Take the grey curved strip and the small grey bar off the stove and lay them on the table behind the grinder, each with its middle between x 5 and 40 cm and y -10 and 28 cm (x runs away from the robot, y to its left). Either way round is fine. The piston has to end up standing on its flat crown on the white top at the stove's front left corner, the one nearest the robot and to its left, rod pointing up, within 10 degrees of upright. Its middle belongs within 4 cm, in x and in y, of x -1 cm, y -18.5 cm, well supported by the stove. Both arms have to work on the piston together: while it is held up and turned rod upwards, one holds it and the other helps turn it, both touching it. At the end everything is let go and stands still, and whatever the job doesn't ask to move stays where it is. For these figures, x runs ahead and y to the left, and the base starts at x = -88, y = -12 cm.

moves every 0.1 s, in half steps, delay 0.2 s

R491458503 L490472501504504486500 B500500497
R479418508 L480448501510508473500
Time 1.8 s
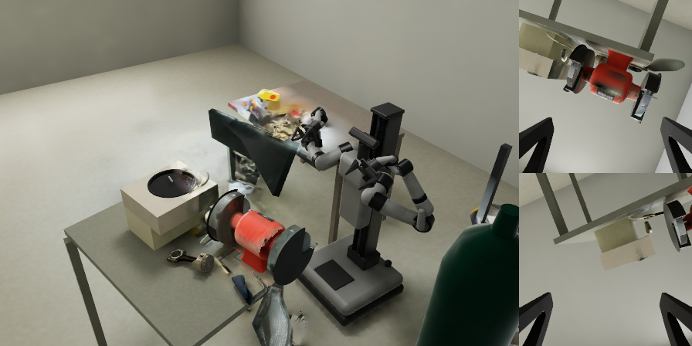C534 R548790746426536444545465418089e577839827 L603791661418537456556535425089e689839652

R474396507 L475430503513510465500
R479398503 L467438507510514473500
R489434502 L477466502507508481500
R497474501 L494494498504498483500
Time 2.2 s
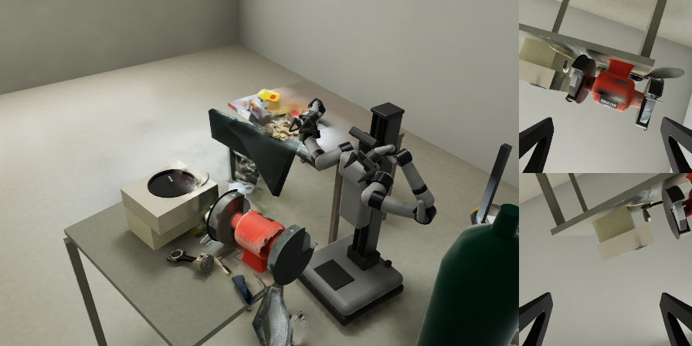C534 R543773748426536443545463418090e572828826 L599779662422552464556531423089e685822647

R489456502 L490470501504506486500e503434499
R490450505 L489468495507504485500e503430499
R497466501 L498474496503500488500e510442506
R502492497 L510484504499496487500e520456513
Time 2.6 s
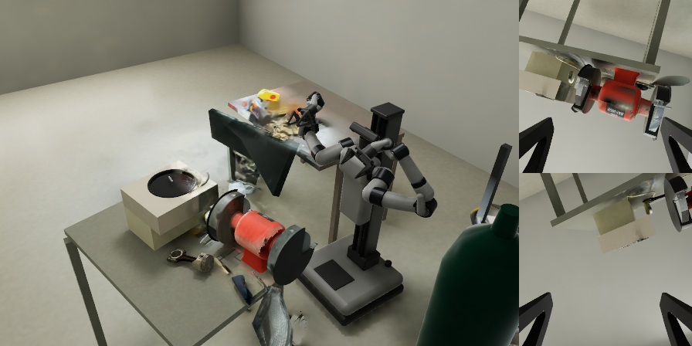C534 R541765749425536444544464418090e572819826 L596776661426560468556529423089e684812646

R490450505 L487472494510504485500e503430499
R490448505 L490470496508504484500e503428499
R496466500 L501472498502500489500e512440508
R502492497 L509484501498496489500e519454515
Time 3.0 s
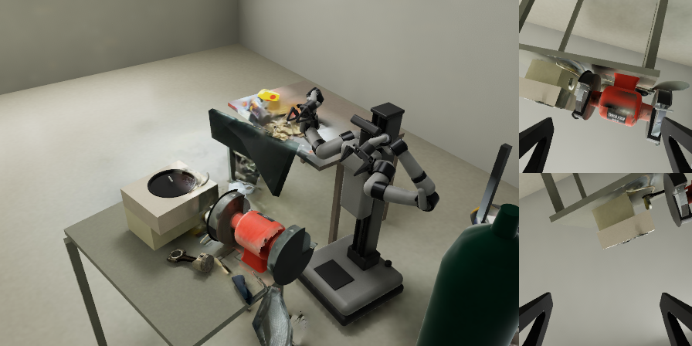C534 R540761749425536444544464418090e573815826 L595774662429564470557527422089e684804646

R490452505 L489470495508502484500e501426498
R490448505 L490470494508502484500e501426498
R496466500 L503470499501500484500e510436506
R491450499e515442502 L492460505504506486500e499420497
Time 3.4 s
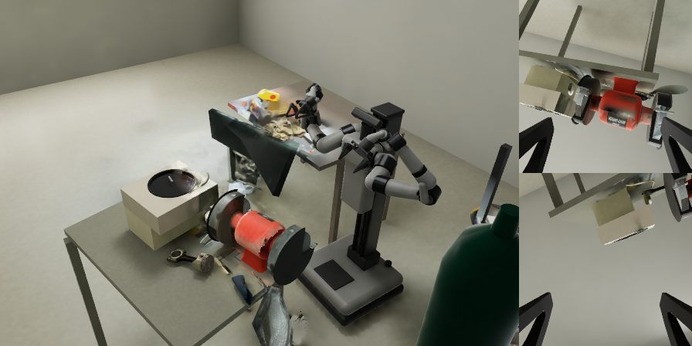C534 R538754750425536445544464418090e576807827 L593770661433570473558525423089e684794646

R488452504e519446503 L490470496508504484500e501424498
R496470500 L501472498500500488500e508436505
R502498497 L511484502496498488500e518450513
R492450505 L490470496508502484500e498422496
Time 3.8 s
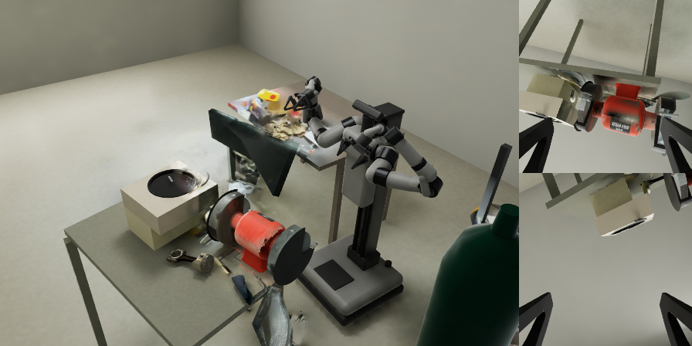C534 R537749750425537444544465418090e578799828 L593765663437573475557522421089e683783646

R492448505 L493466496507502485500e499422497
R496468500 L504470498500500486500e507432504
R490450501 L492460502502506485500e496416495
R491452504 L490470496506502483500e496418495
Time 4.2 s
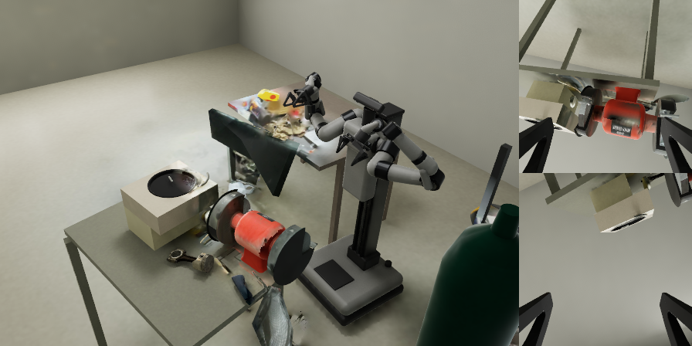C534 R536743750425536445544465417090e580793828 L592761663441578477558520421089e683774645

R494468501 L504466500501498484500e505430503
R493450500 L495456504504504486500e494412494
R490452505 L493468496508502484500e494418494
R494468501 L506466499500500486500e503430502
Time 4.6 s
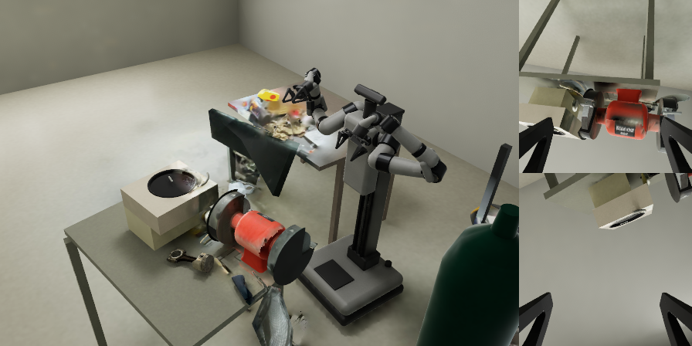C534 R535738751425536445544465417090e582787828 L590758663447583480558518420089e683765645

R491450499 L493456503503504483500e491406492
R489454502 L492470497507502481500e491412492
R494470501 L506466499497500486500e502428501
R493450500 L496454502501504484500e490402494
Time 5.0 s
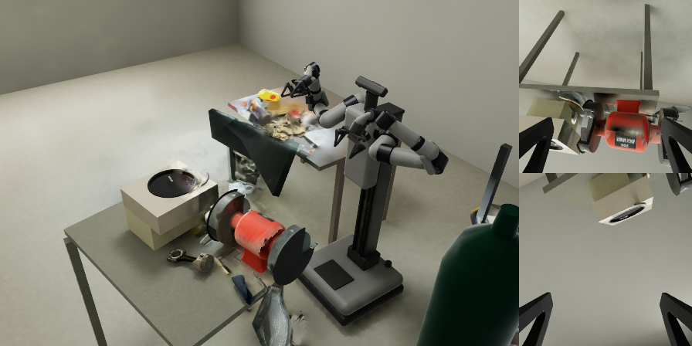C534 R532730752425536445544465417090e584780828 L588754662455588485558516420089e681753643

R491452504 L497470498506502480500e491410492
R494468501 L506464499498500489500e502428501
R493450500 L502452501502504482500e490400494
R490454501e500450496 L499468494508502479500e486414491
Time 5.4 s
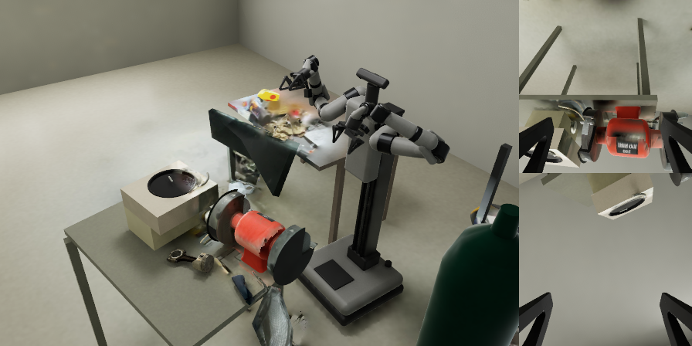C534 R531722753424535445544465417090e585770828 L587747663462591485557511419089e678737642

R496470500 L501462498497502493500e494444498
R503492499 L504480500
R503494499 L506502499
L504504498
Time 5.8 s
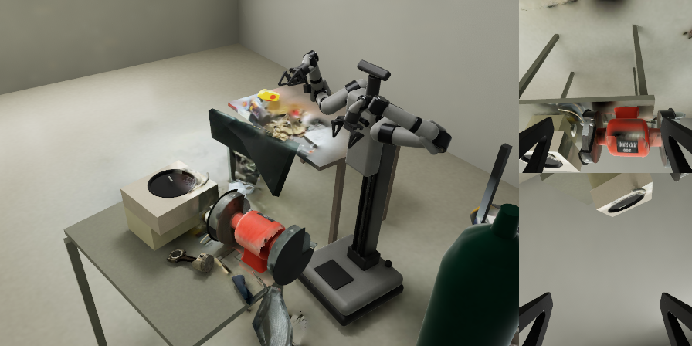C534 R529717753425536445543464417090e586765827 L586743663469594488558509419089e677728641

L504504498
L504504498
L504502498
hold
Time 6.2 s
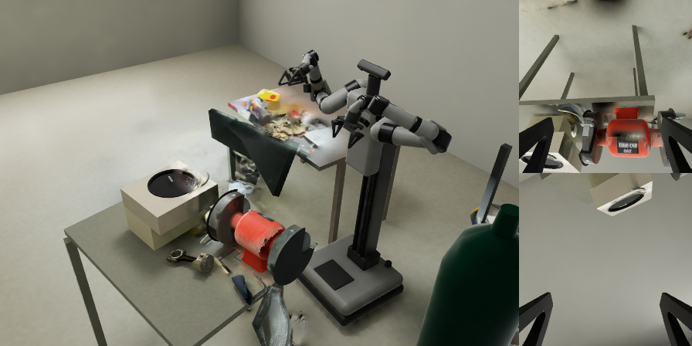C534 R529717753425536445544465417090e586765827 L587743663469594488558509419089e677728641

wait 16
L500498500 B505499500
B510498500
B514498500
B517497499
B518496499
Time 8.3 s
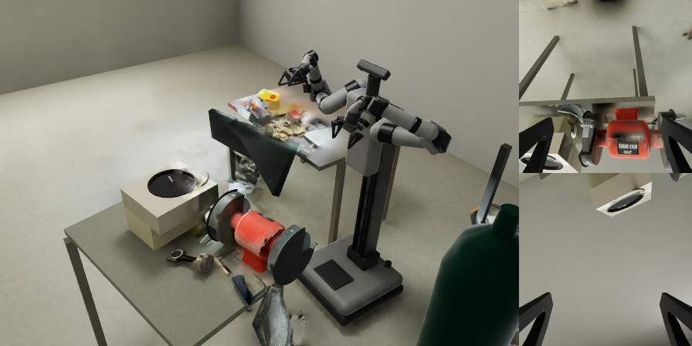C534 R528717752425536445544465417090e584765827 L585743662470595489557509419089e676728640

B519496499
B519496499
B519496499
B519496499
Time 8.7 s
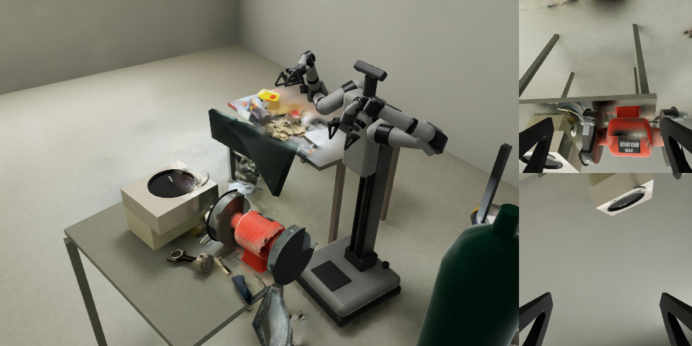C534 R524717750425536445544465417090e580765825 L581743660470595489557509419089e672728638

B519496500
B519496500
B519496499
B518496499
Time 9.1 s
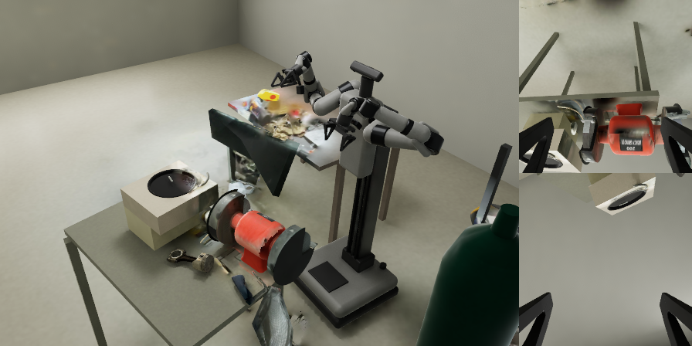C534 R520717748425536445544465417090e576765823 L577743658470595489557509419089e668728637

B518496499
B518496499
B519496499
B519496499
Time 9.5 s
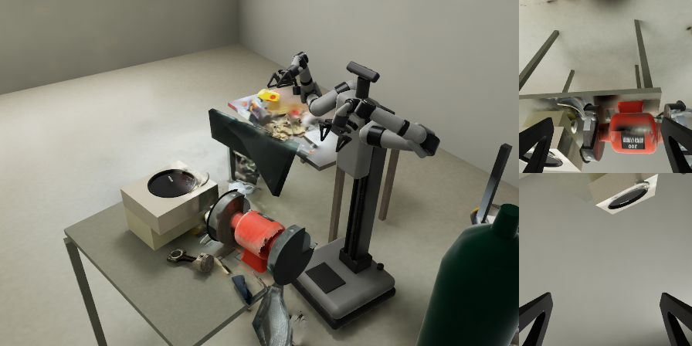C534 R515717746425536445544465417090e571765821 L572744656470595489557509419089e663728634

B519496499
B519496499
B519496499
B519496499
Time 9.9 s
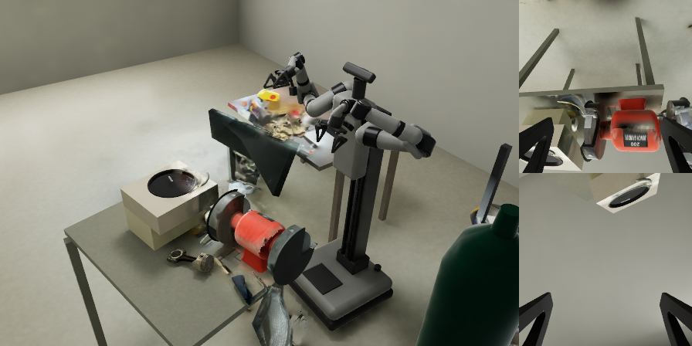C534 R511717745425536445544465417090e567765819 L568744654470595489557509419089e658728632

B519496499
B518496499
B518496499
B518496499
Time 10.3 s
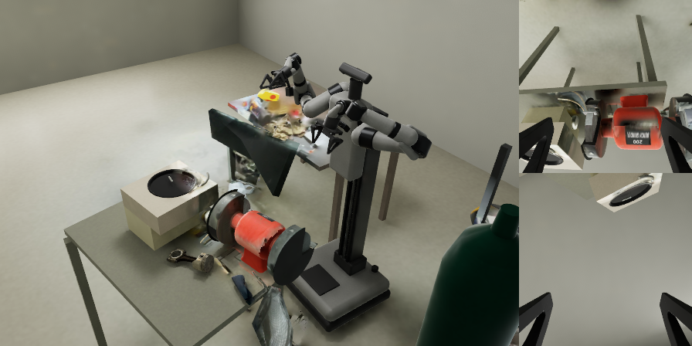C534 R506717743425536445544465417090e563765817 L563744652470595489557509418089e654728630

B519496499
B519496499
B519496498
B519496499
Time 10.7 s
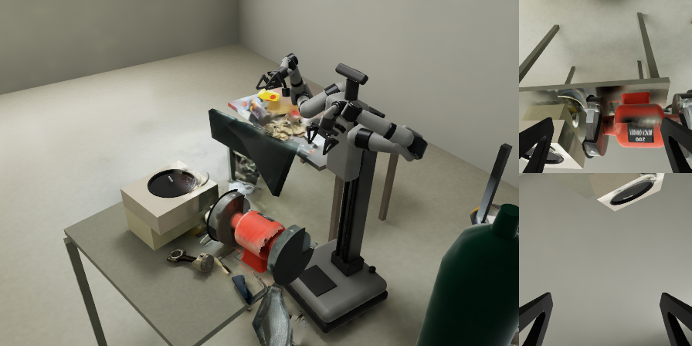C534 R502717741425536445543465417090e559765816 L559744651470595489557509418089e650728629

B519496499
B519496499
B519496499
B518496499
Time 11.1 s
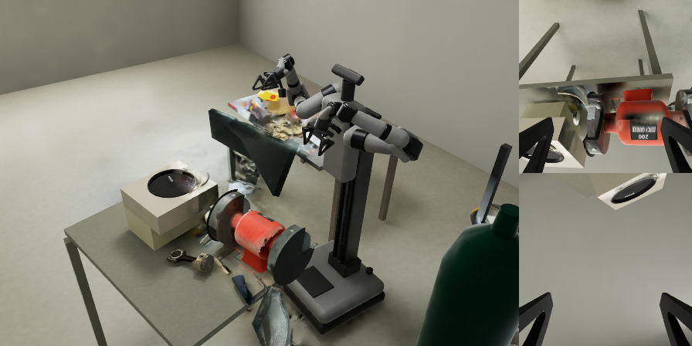C534 R497717740425536445543465417090e554765814 L554744649470595489557509418089e644728626

B518496499
B518496498
B518496499
B519496499
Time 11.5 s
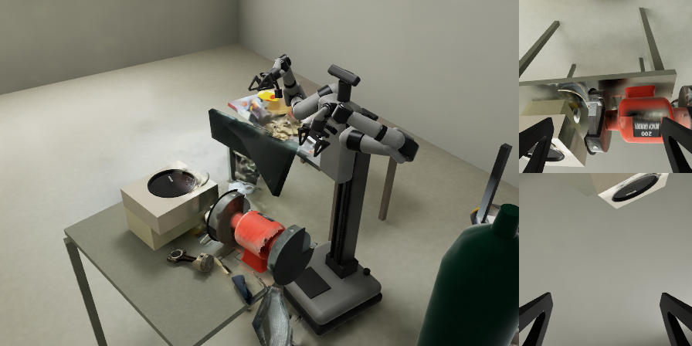C534 R493717738424536446543465417090e550765812 L549744647470595489557509418089e640728625

B519496499
B519496499
B519496499
B519496498
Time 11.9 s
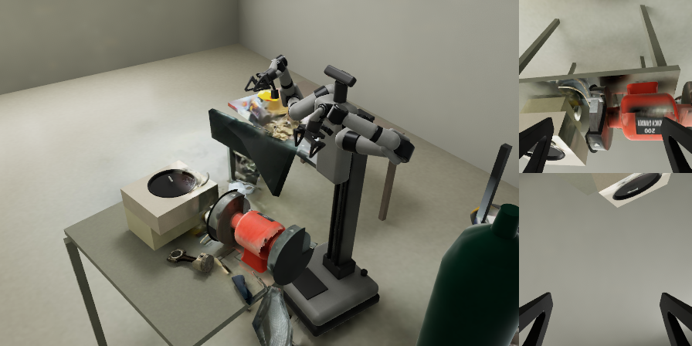C534 R489717736424536446543465417090e546765810 L545744645470595489557509418089e636728623

B519496499
B519496499
B518496499
B518496499
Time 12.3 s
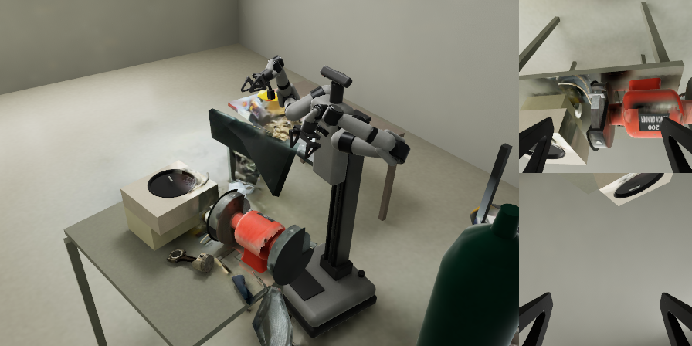C534 R484717735424536446543465417090e542765809 L540744644470595489556509418089e631728621

B518496499
B519496498
B519496499
B519496499
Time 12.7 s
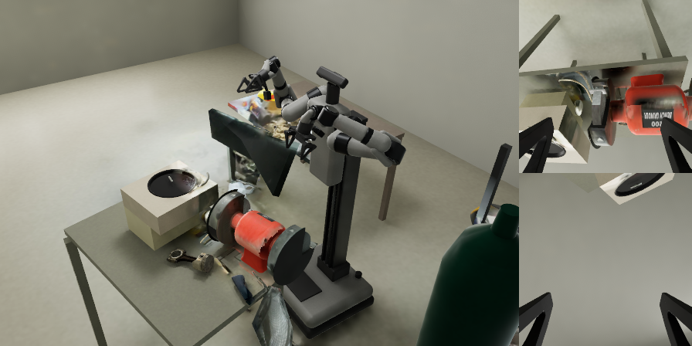C534 R479717733424536446543465417090e537765807 L535744642470595489556509418089e626728619

B519496499
B519496499
B519496499
B519496499
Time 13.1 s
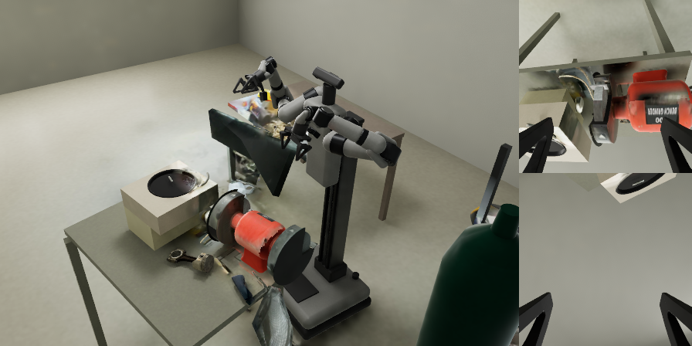C534 R475717732424536446542465416090e533765805 L531744640470595489556509418089e621728617

B518496498
B518496499
B518497499
B519497499
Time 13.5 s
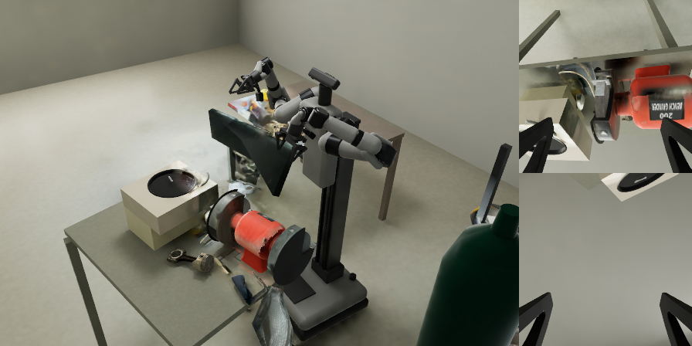C534 R470717730424536446542465416090e528765803 L526744638469595489556509417089e616728615

B519496499
B519496499
B519496499
B519496499
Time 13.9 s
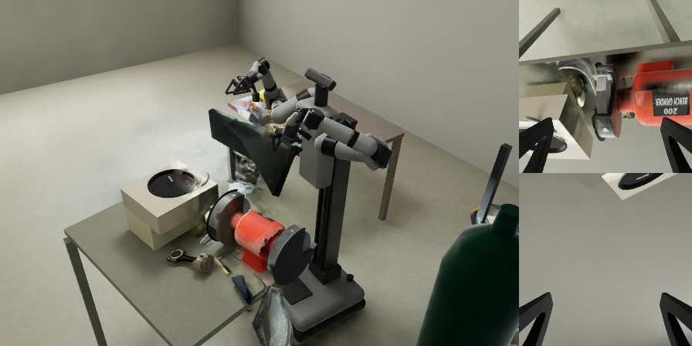C534 R467717728424536446542465416090e524765801 L522744637469595489556509417089e612728613

B519496498
B518496499
B518496499
B518496499
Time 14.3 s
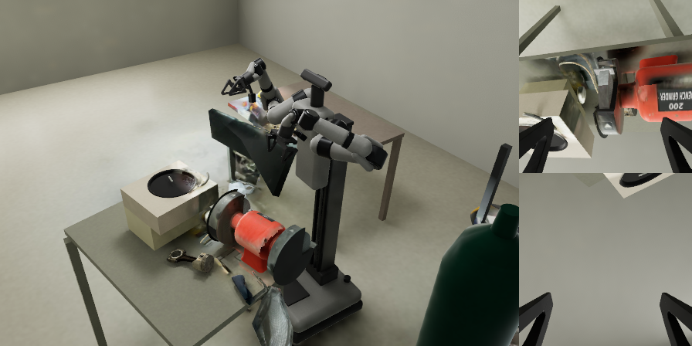C534 R462717727424536447542465416090e520765800 L517744635469595489556509417089e607728611

B519496499
B519496499
B519496499
B519496499
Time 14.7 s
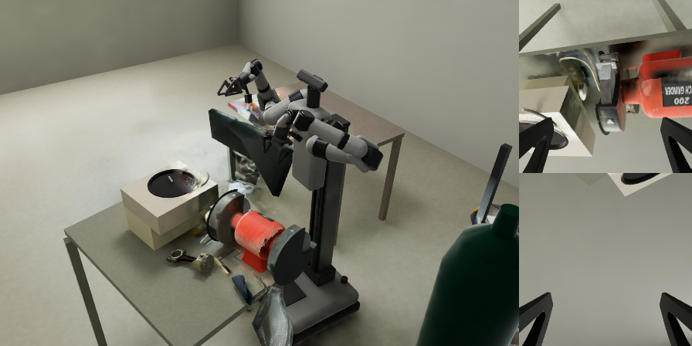C534 R458717725424536447542465416089e516765798 L512744633469595489555509417089e603728609

B519496498
B519496499
B519496499
B518496499
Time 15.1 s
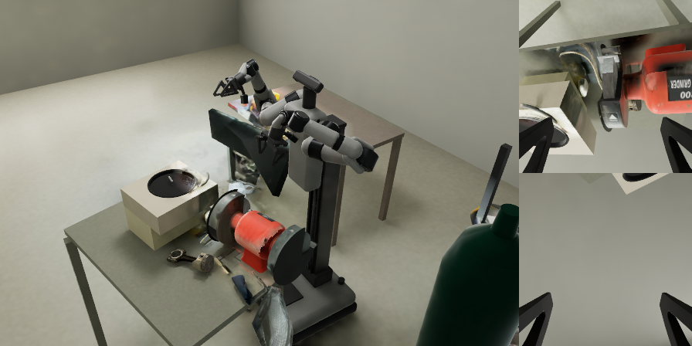C534 R453717724423536447542465416089e511765796 L508744632469595489555509417089e598728608

B518496499
B518496499
B519496498
B519496499
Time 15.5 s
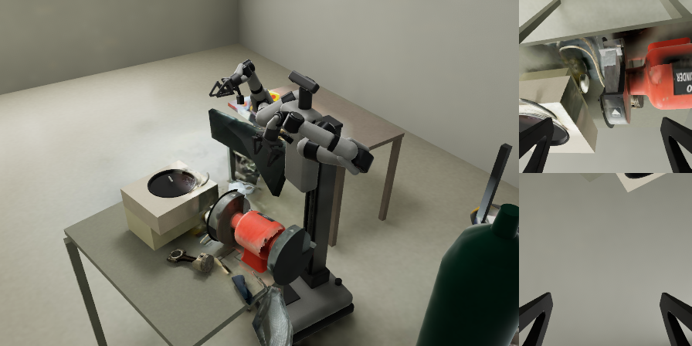C534 R449717722423536447541465416089e507765795 L503744630469595489555509417089e593728606

B519496499
B519496499
B519496499
B519496499
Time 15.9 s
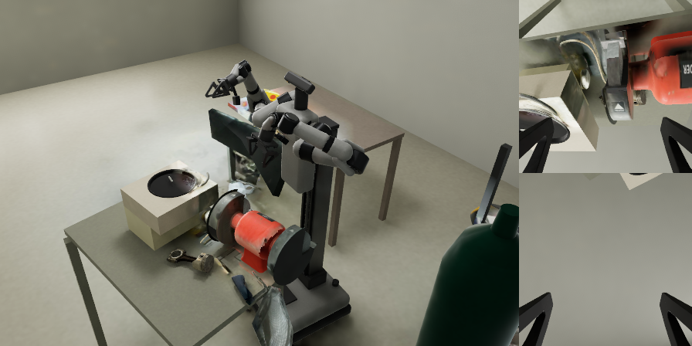C534 R444717720423536447541465416089e503765793 L498744628469595490555509417089e588728604

B519496499
B518496499
B518496498
B518496498
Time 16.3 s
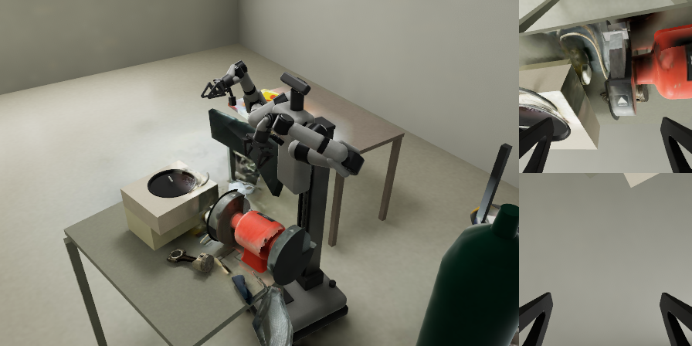C534 R440717719423536447541465416089e498765791 L494744627469595490555509417089e584728602

B519496499
B519496499
B519496499
B519496499
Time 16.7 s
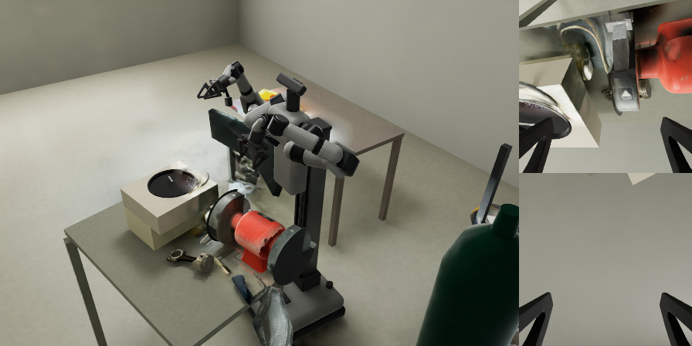C534 R435717717423536448541465416089e493765790 L488744625469595490555509417089e578728600

B519496499
B519496499
B519496499
B518496499
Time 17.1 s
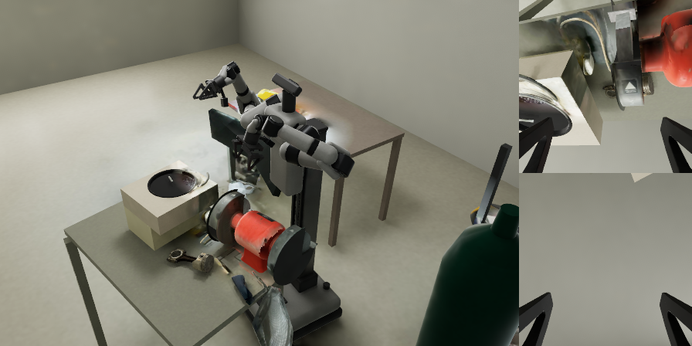C534 R430717716423536448541465416089e489765788 L484744623469595490554509417089e574728598

B518496499
B518496499
B519496499
B519496498
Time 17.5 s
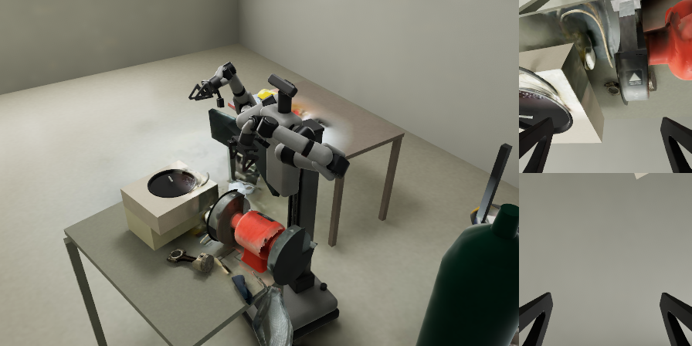C534 R426717714423536448541465416089e485765786 L480744622469595490554509416089e569728597

B519496499
B519496499
B519496499
B519496499
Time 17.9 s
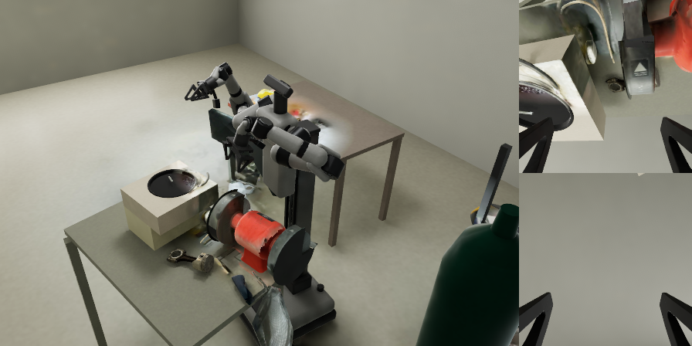C534 R421717713423536448540465415089e480765785 L474744620469595490554509416089e564728595

B519496499
B518496499
B518496498
B518496498
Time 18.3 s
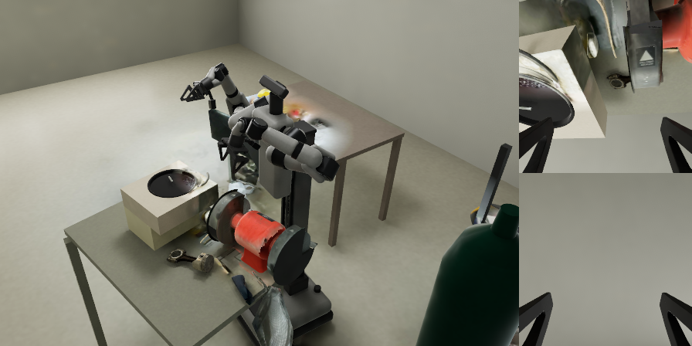C534 R417717711423536448540465415089e476765783 L470744618469595490554509416089e560728593

B519496499
B519496499
B519496499
B519496499
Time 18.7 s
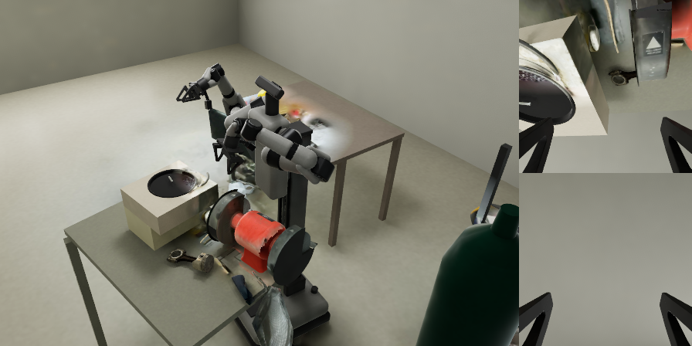C534 R413717710423536448540465415089e472765782 L465744617469595490554509416089e555728591

B519497499
B514497499
B509498499
hold
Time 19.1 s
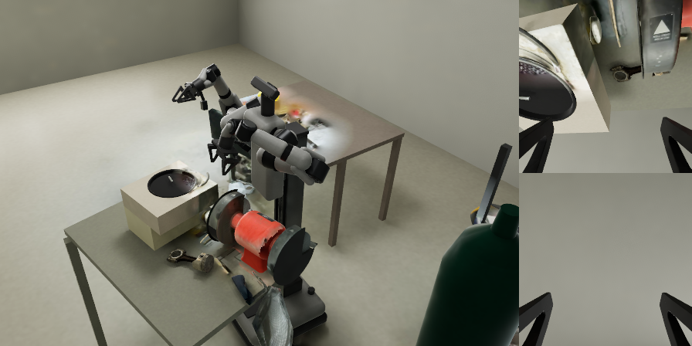C534 R408717708422536448540465415089e468765780 L461744615469595490554509416089e551728590

hold
hold
hold
L483504509508486498460
L466510515515472494460
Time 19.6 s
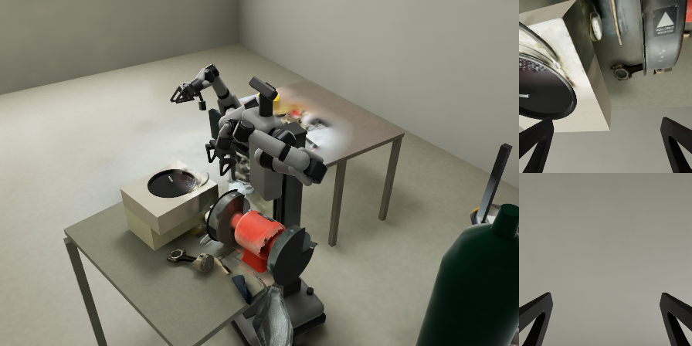C534 R407717708422536449540465415089e466765780 L459744615469595490553509416089e549727589

L458514522517468494461
L458516522516470493481
L458516522517468494500
L458514522517468494500
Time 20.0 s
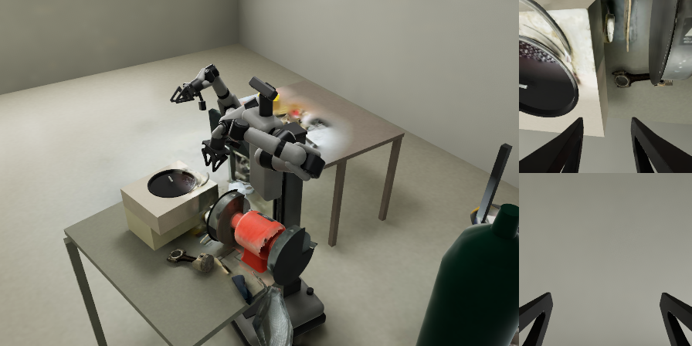C534 R407717708422536449540465415089e466765780 L452746618474596494570515430035e545720589

L459512523517468494500
L458512522518468492500e461460508
L456514521518468492500e457464508
L454516525519468495500
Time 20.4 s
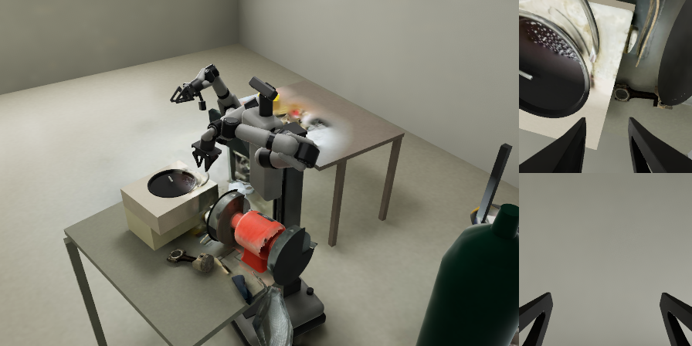C534 R407717708422536449540465415089e466765780 L445748622479598500584518448035e540711591

L457516524517468494500
L457514524517468494500
L455514523517468494500
L458516522517468494500
